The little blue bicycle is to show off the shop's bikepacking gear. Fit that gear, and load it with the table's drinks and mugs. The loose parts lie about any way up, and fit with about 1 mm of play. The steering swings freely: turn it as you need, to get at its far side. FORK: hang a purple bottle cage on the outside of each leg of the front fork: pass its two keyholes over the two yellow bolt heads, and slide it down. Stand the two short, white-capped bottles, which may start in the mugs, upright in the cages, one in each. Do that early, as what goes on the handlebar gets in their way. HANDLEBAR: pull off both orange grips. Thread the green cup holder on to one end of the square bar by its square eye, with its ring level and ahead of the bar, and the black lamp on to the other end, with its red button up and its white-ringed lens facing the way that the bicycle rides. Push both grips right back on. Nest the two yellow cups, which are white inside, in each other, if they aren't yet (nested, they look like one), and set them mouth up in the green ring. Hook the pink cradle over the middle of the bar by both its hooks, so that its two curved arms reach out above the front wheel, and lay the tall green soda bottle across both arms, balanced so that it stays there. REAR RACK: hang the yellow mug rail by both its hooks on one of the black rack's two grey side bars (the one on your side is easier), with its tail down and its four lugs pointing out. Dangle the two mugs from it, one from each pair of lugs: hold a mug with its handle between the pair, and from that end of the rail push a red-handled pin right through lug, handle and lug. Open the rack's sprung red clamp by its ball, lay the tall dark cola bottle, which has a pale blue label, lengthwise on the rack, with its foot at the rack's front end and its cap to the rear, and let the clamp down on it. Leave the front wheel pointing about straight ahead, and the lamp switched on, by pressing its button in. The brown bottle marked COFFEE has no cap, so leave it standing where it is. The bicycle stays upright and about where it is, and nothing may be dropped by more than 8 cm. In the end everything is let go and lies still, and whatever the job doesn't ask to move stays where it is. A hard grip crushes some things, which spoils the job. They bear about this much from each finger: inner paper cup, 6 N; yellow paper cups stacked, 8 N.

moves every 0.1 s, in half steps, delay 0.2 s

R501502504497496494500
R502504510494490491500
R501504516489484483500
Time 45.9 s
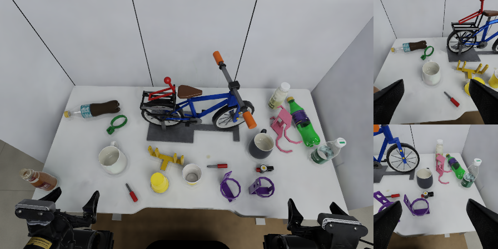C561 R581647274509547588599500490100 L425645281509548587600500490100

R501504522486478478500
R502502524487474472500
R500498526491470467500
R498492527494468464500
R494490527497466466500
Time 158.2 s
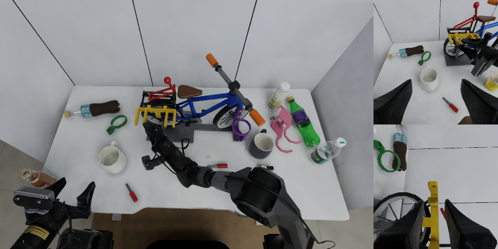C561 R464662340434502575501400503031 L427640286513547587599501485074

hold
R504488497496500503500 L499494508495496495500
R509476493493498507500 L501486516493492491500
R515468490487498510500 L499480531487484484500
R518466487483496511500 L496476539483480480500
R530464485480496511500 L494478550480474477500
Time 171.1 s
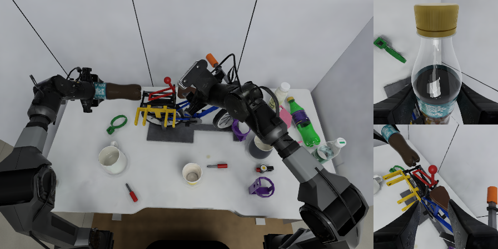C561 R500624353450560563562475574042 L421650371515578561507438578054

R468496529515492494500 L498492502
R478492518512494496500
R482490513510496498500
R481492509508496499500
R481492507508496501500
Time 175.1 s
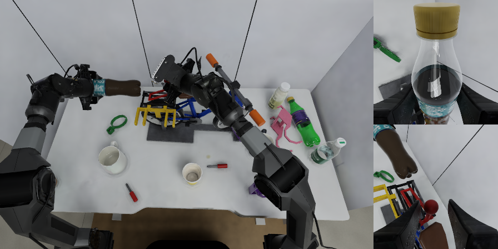C561 R484631369449555565553461575042 L421648372515576563506436577054

R496518503
R496518503
R496516503
R498510500
R500504500
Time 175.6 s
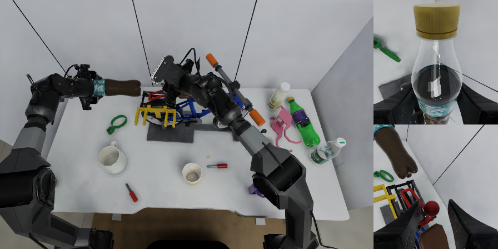C561 R483633369449556565553461575042 L421648372515576563506436577054

hold
hold
R500500500502500500495
R500500500502500500495
R500500500502500500492
R500500500502500502492
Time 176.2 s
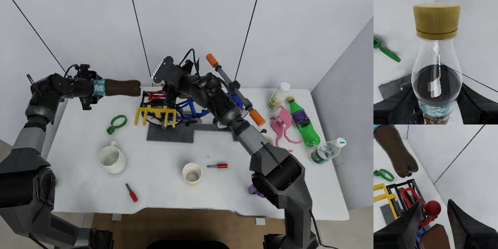C561 R483633369449557565553461576037 L421648372515576563506436577054

R500500500502500502492
R500498500502500500492
R502492500502500500492
R502490500500500502492
R500492498500500502492
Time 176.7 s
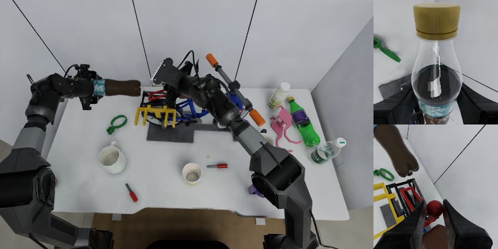C561 R483635369449557565553461576025 L421648372515576563506436577054

R502492498500500500495
R502492498500500500495
R502494498500500500506
R500494498
R500494498
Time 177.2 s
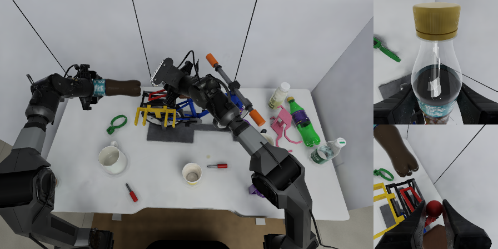C561 R483635370449557565553461576024 L421648372515576563506436577054

R502494498
R500494498
R500494498
R500494498
R500494498
R506494499497504507500
R512492498492508511500
R520492497486512516500
R526492496479514523500
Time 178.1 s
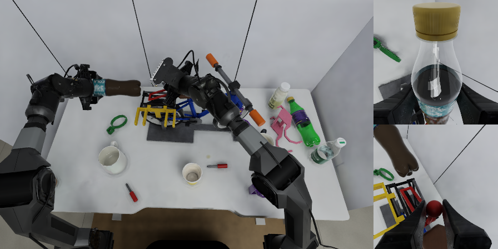C561 R483635370449557565553461576024 L421648372515576563506436577054

R528494496476514528500
R530496495472514529500
R532498495472512527500
R534502497470512525500
R536504496470510525500
